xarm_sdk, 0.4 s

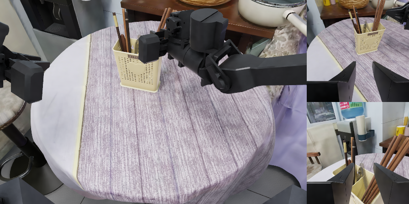R 402 0 233, 82 55 -13, 54 -83 -15, 28. L 234 239 267, 74 -45 -50, -52 -86 0, 24. Camera -95 2 550, 63 1 -77, 2 -100 1
right.set_servo_cartesian([402.4, 0.2, 232.6, -131.7, -78.7, -14.8])
right.set_gripper_position(279)
left.set_servo_cartesian([234.1, 239.3, 266.7, -179.7, -60.0, -31.3])
left.set_gripper_position(235)

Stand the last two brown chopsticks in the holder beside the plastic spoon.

right.set_servo_cartesian([339.5, -36.3, 258.8, -147.6, -74.1, 7.5])
right.set_gripper_position(283)
left.set_servo_cartesian([234.1, 239.3, 266.5, -179.7, -60.0, -31.3])
left.set_gripper_position(239)
